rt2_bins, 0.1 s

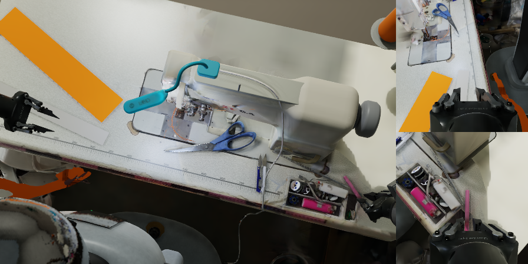R 305 -535 22, 24 24 -94, 71 -70 0, 19. L 291 244 125, 7 -56 -83, -99 9 -15, 31. Camera 69 -165 1267, 24 6 -97, 23 -97 0

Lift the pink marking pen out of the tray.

0 129 129 125 128 128 128 218 128 128 128 128 128 128 180
